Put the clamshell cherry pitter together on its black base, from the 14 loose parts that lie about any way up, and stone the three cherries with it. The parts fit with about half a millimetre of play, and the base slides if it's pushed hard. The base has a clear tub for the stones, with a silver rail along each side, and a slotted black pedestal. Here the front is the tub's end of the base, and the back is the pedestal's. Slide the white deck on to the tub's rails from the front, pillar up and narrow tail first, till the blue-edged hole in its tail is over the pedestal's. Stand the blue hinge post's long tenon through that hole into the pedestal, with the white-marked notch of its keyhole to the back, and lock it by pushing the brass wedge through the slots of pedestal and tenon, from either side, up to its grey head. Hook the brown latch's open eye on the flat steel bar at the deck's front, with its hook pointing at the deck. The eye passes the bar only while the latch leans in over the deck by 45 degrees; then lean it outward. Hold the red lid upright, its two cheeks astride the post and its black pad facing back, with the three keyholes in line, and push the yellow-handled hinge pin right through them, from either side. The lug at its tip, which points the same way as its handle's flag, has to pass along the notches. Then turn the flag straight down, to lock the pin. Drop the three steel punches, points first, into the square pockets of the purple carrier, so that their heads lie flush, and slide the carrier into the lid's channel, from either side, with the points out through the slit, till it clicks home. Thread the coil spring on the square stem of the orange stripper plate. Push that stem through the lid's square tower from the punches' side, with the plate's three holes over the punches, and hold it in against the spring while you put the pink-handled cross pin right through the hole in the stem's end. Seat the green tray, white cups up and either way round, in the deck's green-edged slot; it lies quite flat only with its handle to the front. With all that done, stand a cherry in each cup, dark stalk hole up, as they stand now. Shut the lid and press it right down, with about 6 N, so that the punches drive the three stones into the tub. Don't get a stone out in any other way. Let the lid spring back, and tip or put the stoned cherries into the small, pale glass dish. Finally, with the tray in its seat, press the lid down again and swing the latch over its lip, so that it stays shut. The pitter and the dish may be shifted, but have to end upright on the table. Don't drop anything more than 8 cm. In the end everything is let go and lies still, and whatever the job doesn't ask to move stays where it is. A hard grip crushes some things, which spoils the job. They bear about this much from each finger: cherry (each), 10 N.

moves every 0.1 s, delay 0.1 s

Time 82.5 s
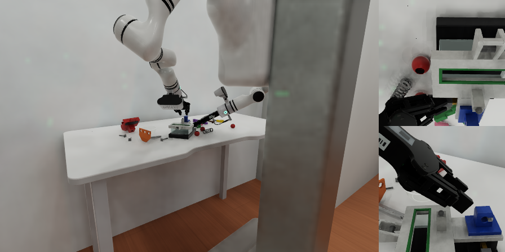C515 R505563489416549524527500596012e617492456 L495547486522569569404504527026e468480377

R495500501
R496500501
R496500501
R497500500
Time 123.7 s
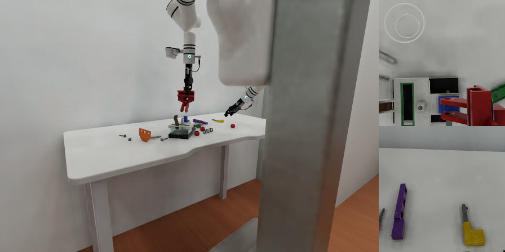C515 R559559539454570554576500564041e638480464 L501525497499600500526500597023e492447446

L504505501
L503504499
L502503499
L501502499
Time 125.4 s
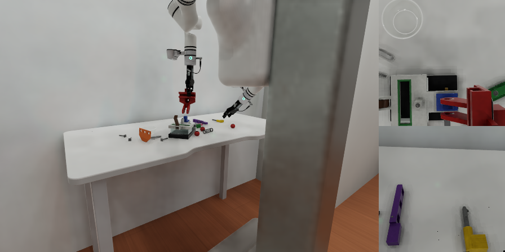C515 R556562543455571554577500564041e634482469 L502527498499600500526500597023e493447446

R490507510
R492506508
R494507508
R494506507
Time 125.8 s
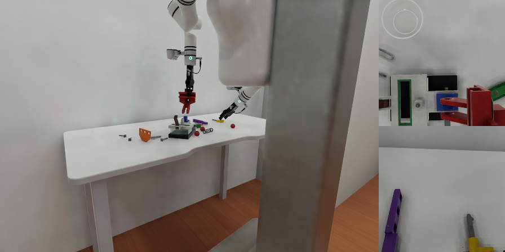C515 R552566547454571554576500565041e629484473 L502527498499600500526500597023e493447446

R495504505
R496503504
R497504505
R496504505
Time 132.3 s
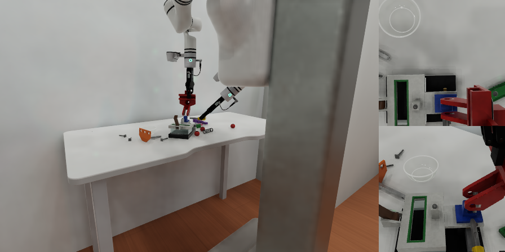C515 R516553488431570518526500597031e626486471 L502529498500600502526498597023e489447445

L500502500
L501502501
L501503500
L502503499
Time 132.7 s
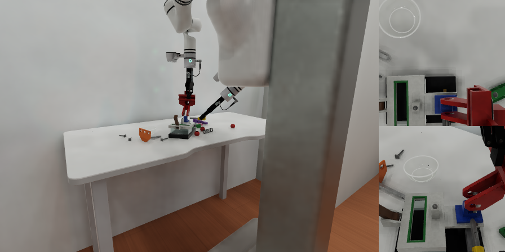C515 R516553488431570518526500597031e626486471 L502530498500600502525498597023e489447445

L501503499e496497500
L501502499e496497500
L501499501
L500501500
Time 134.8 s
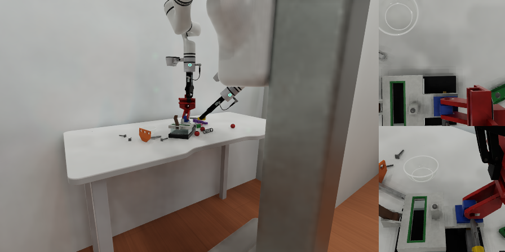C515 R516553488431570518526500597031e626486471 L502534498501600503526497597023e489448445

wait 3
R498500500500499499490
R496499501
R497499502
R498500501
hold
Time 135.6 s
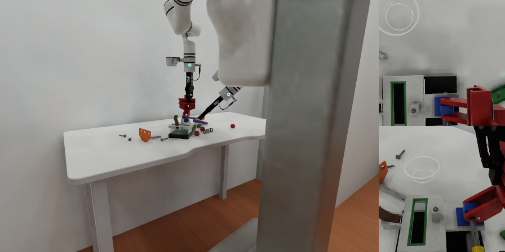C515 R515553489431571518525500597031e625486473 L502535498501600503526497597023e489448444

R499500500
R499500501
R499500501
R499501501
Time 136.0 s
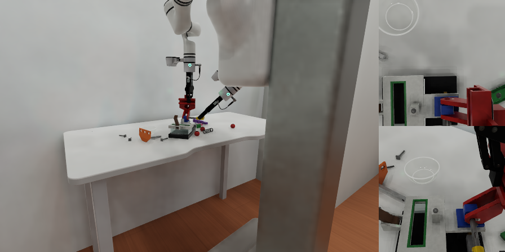C515 R514552489431571518525500597031e625486473 L502535498501600503526497597023e489448444

R499502501
R499501500
R498500500
R498500500
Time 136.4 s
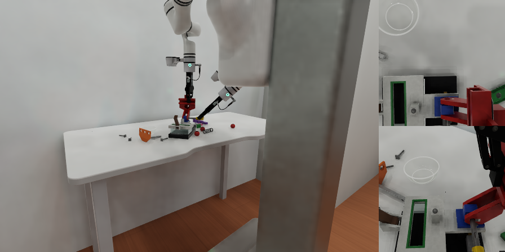C515 R514553489431571518525500597031e624486473 L502535498501600503526497597023e489448444

R499500500
R499499500
R498499501
R498499501
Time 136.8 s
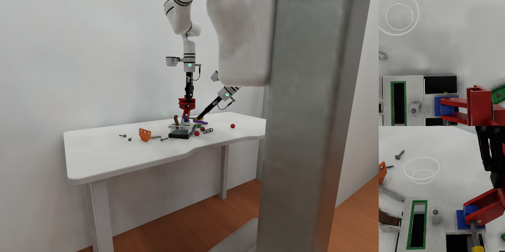C515 R513553489432571518525500597031e623487473 L502535498501600503526497597023e489448444

hold
R499500501
R498500501
R498500500
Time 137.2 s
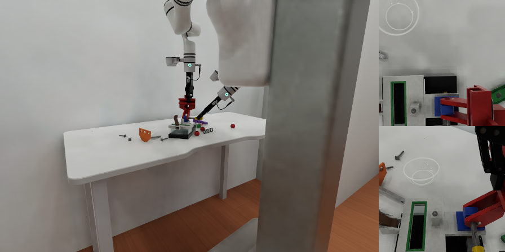C515 R513553489432571518525500597031e623487474 L502535498501600503526497597023e489448444

R498501500
R498500500
hold
R499500500
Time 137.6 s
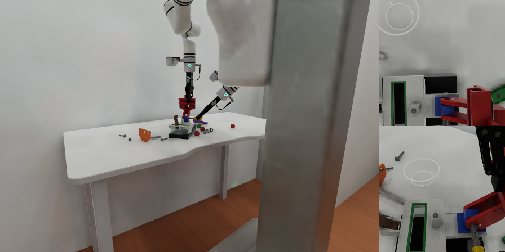C515 R512553489432571518525500597030e622487474 L502535498501600503526497597023e489448444

R498499501
R498499501
R498500501
R498500501
R498500501
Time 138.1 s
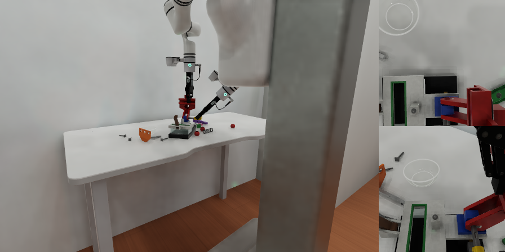C515 R511553490432571518525500597030e621487474 L502535498501600503526497597023e489448444

hold
R498500500
hold
R498500501
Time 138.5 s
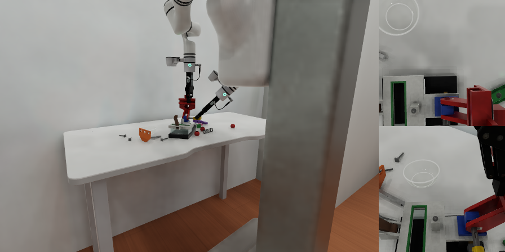C515 R510553490432571518525500597030e621487474 L502535498501600503526497597023e489448444

hold
hold
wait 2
R498500500500500499490
R496500501
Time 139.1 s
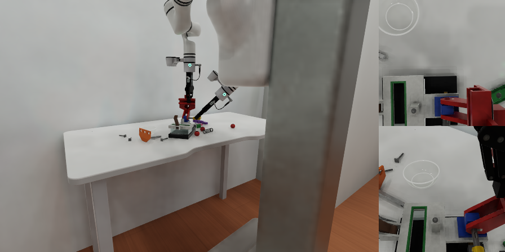C515 R510553490432571518525500597030e620487474 L502535498501600503526497597023e489448444

R495500501
R495500501
R495500501
R495500501
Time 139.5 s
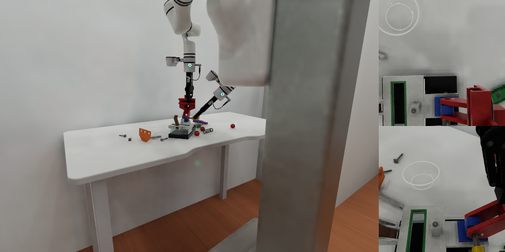C515 R508553490432571518525499597030e618488475 L502535498501600503526497597023e489448444

R495500501
R495500501
R495500501
R496500501
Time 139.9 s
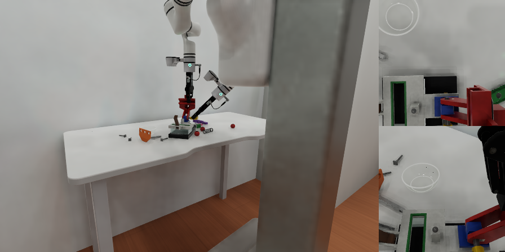C515 R506553491432571518525499597030e616488476 L502535498501600503526497597023e489448444

R496500501e495498508
R496500501e495498508
R496500502
R497500501
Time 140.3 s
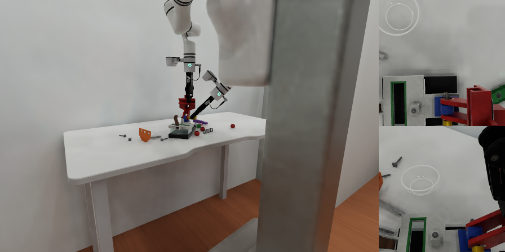C515 R504553491432571518525500597030e615488478 L502535498501600503526497597023e489448444

R497500501
R497500501
R497500500
hold
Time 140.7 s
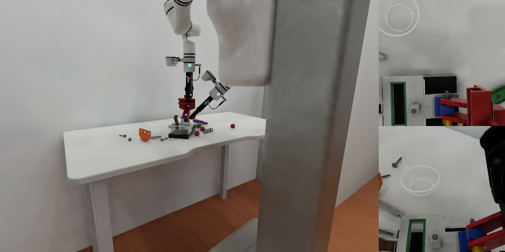C515 R504553492432571518525500597031e614488479 L501535498500600503526497597023e489448444

hold
hold
L501500500500500500514
L501500500500500500505
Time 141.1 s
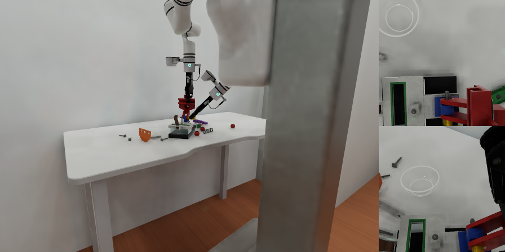C515 R503553492432572518525500597031e613488479 L502535498501600503526497597025e489448444

hold
hold
hold
hold
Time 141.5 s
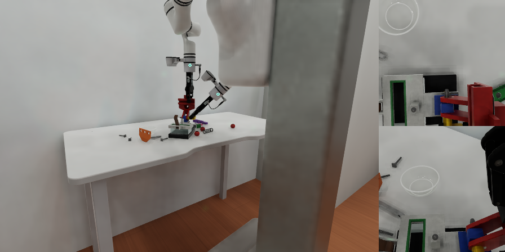C515 R503553492432572518525500597031e613488479 L502535498501600503526497597027e489448444

hold
L495495501
L490490502
L486487504
L485486504
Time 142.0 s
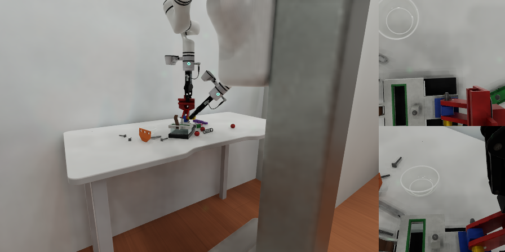C515 R503553492432572518525500597031e613488479 L500532498501600503527497596027e488446445

L481481505
L476477506
L476476506
L479478506
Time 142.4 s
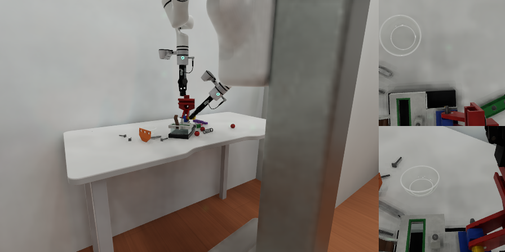C515 R503553492432572518525500597031e613488479 L491524500500600503527497596027e486441446

L488487504
L495495502
hold
hold
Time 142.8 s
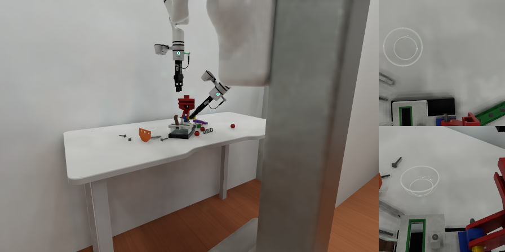C515 R503553492432572518525500597031e613488479 L488521501500600503526497596027e487438446

R499500500500500500514
R499500500500500500511
R499500500500500500508
hold
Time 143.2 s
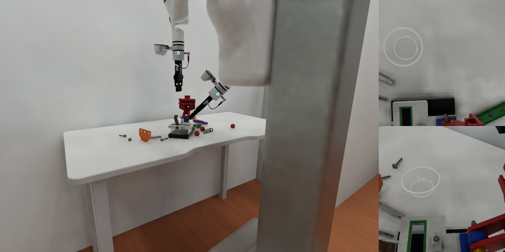C515 R503553492432571518525500597040e613488479 L488521501500600503526497597027e487438446

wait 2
R506494499
R511489497
R517485496
R521483495
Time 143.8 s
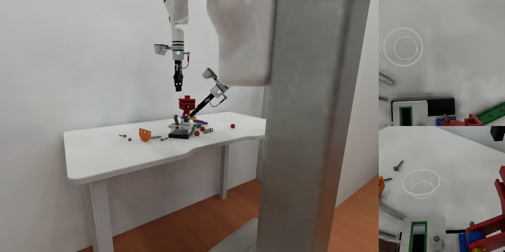C515 R506548491432571518525500597041e617487479 L488521501500600503526497597027e486438446

R523481495
R524481494
R515490496
R506499498
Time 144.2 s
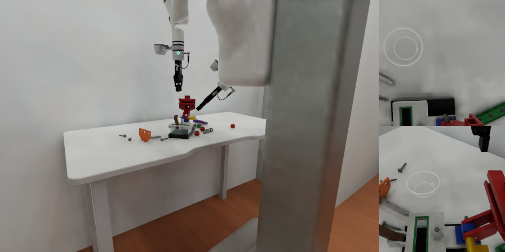C515 R513541489432571518525499597041e623485478 L488521501500600503526497597027e486438446

R502501499
R502501499
hold
hold
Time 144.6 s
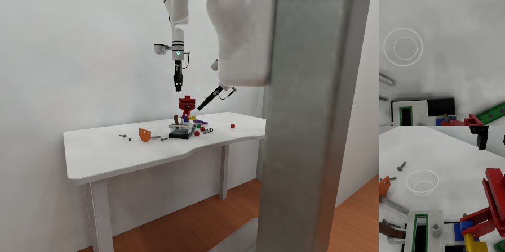C515 R514541489432571518525499597041e625484478 L488521501500600503526497597027e486438446

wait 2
R507492497500500500495
R515483495500500500495
R508491496501499503500
R498502497502499506500
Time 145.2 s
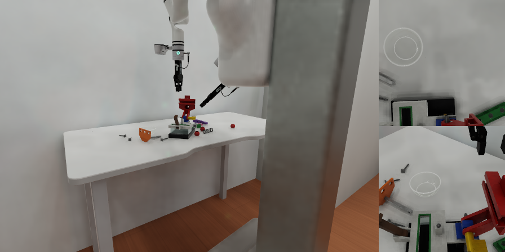C515 R517537487431570517525500597037e627483478 L488521501500600503526497597027e486438446

R488512501502500504500
R483516504501500502500
R482514504
R487508503
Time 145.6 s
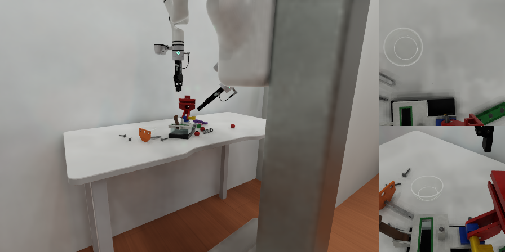C515 R512543488428567518524500597036e626485474 L488521501500600503526497597027e486438446

R489506503501500502500
R490506503
R492507503
R492504503
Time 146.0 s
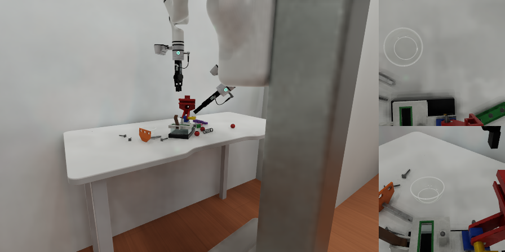C515 R508546488427566518524500597036e623486474 L488521501500600503526497597027e486438446

R492504503
R494503503
R495503503
R494503503
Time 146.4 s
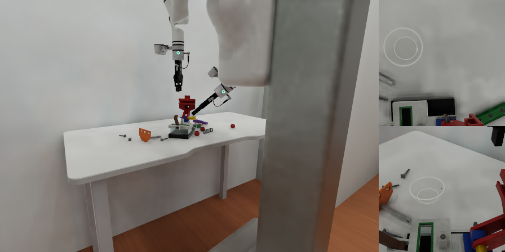C515 R506547489427566518524500597036e621487474 L488521501500600503526497597027e486438446

R494503502
R496501501
R498499502
R499499502
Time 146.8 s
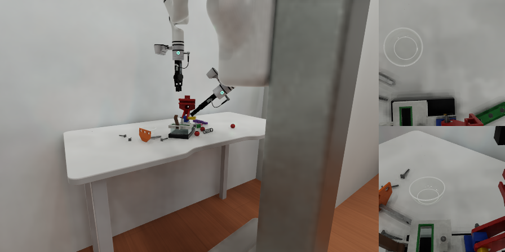C515 R505548489427565518524500597036e620488474 L488521501500600503526497597027e486438446

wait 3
R500503501
R500507501
R500509500
R500509500
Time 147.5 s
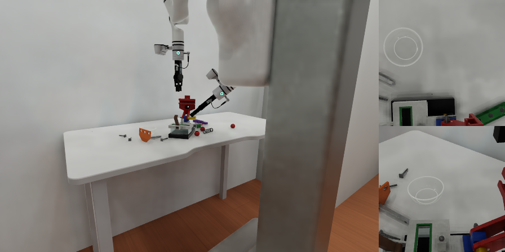C515 R505550490427565519524499597036e619488474 L488521501500600503526497597027e486438446

R500509499
R501509499
R501508499
R501508499
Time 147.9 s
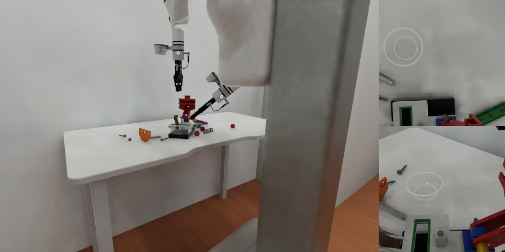C515 R505553490426565519524499597036e619488473 L488521501500600503526497597027e486438446

R500506498
R500505498
R500504498
R501504498499500500491
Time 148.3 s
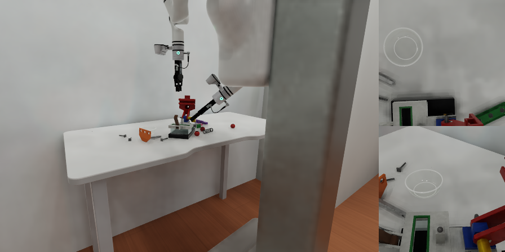C515 R505555490426565519524499597036e618489473 L488521501500600503526497597027e486438446

R501504498499500500491e499499504
R500503499499500500488
R500502501501499499493
R500502500501500500490
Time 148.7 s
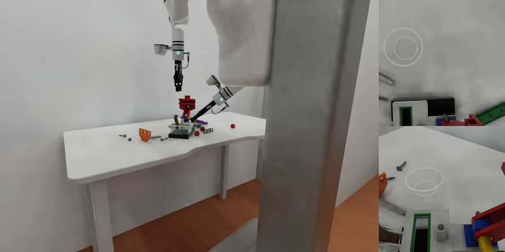C515 R505556490427565518524500597023e618488473 L488521501500600503526497597027e486438446

R501503499500500500493
R501502499500500500489
R501501499500500500492
R501501500500500499495
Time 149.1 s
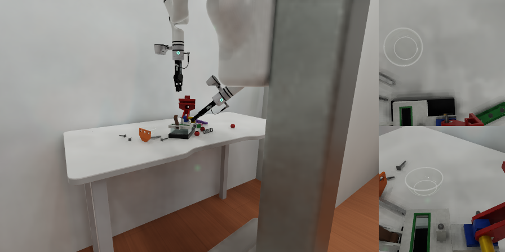C515 R505556490426565519524500597014e618489473 L488521501500600503526497597027e486438446

R500501500500500499495
R501502500500500500495
R501501500500500500514
R501501500500500499510
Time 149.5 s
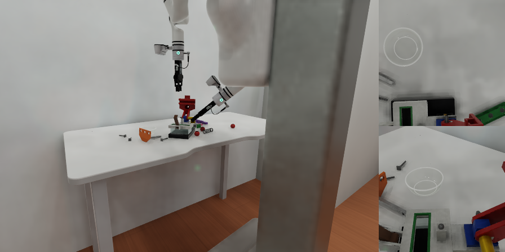C515 R505557490427565519524500597017e618489473 L488521501500600503526497597027e486438446

R500500499500500500506
R498498499
hold
hold
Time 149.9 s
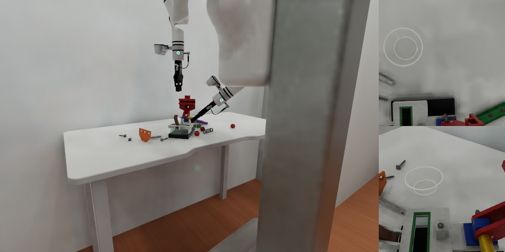C515 R505557490427565519525500597024e619488473 L488521501500600503526497597027e486438446

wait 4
R507494498
R515487496
R519485496
R520487497
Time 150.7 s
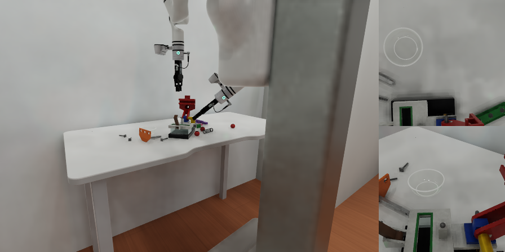C515 R509552488426565518524500597024e622487472 L488521501500600503526497597027e486438446

R513493498
R506499500
hold
hold
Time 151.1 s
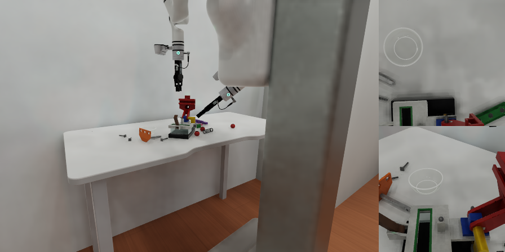C515 R512550488427565519524500597024e627485472 L488521501500600503526497597027e486438446

hold
R510493499
R519487499
R528489505501507500500
R533492510502514501500
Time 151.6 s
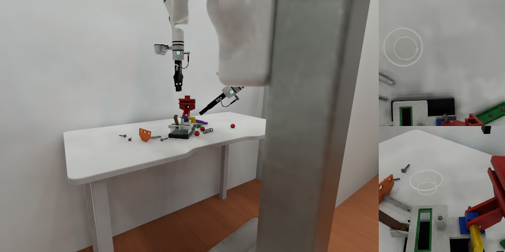C515 R519546488427565521527499596024e632483467 L488521501500600503526497597027e486438446

R533498516502517503500
R530503521502517504500
R521505515501512502500
R517508517500511502500
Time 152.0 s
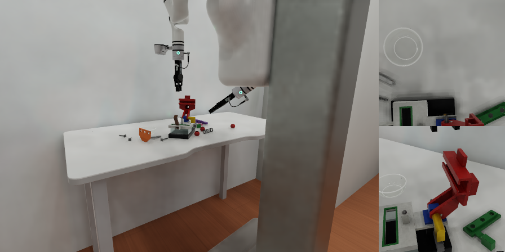C515 R530546495431561538547498588024e637481448 L488521501500600503526497597027e486438446

R517510525502513504500
R516512520502511503500
R509512520501511504500
R508515528502513504500
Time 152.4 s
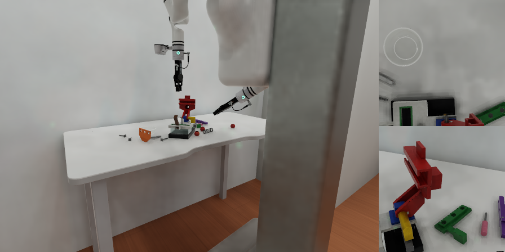C515 R536550503435557549559498581024e633481438 L488521501500600503526497597027e486438446

R506514522501511504500
R499512518501509505500
R496512519502509504500
R495510516500506504500
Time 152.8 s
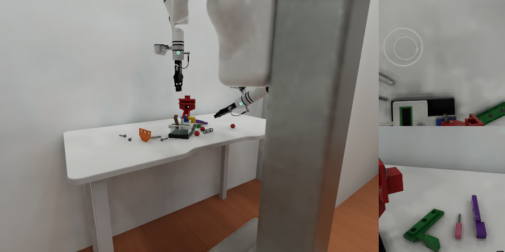C515 R538556513440553560571499571024e622485431 L488521501500600503526497597027e486438446

R494503508501505503500
R498503507501502502500
R497503504502504501500
R496504506501505501500
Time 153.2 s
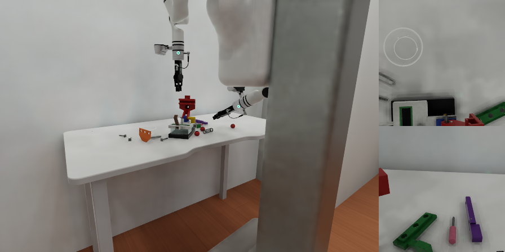C515 R538559517441551563573498569024e617487431 L488521501500600503526497597027e486438446

R493504507500505502500
R494504507499505502500
R494503506498504503500
R495503505498503502500
